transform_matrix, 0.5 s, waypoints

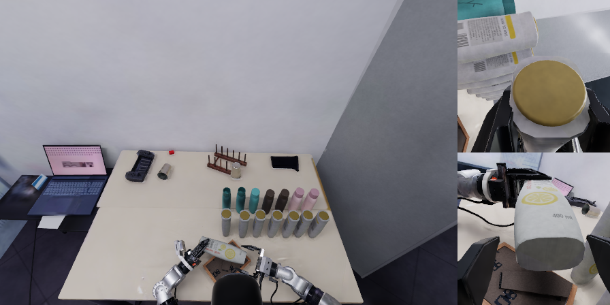R 232 -29 147, 37 93 -2, 90 -35 26, 75. L 289 99 156, 66 -71 24, -25 10 96, 36. Camera -43 44 1009, 69 -4 -72, -4 -100 2
right matrix: -0.234 0.900 0.368 0.232 0.115 -0.350 0.930 -0.029 0.965 0.260 -0.022 0.147; gripper: 0.075
left matrix: 0.713 -0.250 0.655 0.289 0.692 0.099 -0.715 0.099 0.114 0.963 0.244 0.156; gripper: 0.036

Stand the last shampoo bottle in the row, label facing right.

right matrix: -0.249 0.897 0.366 0.213 0.098 -0.353 0.931 -0.083 0.963 0.268 0.000 0.152; gripper: 0.076
left matrix: 0.657 -0.330 0.677 0.299 0.691 -0.095 -0.717 0.103 0.301 0.939 0.166 0.164; gripper: 0.015
